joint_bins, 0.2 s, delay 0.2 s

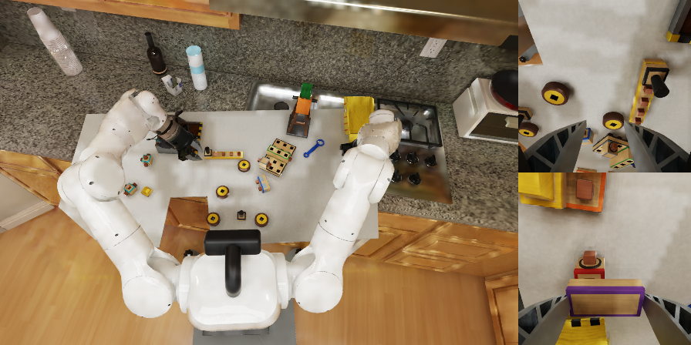R joints 46 -70 -114 -72 -31 -38 -33, 514 -460 81, 25 -2 -97, 10 99 0, 63. L joints -46 -64 72 -70 92 3 72, 481 141 146, -2 -50 -87, 100 1 -3, 36. Camera -117 -39 1085, 48 -3 -88, -3 -100 2

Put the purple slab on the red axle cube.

128 128 128 127 128 129 128 64 128 128 128 128 128 128 128 109
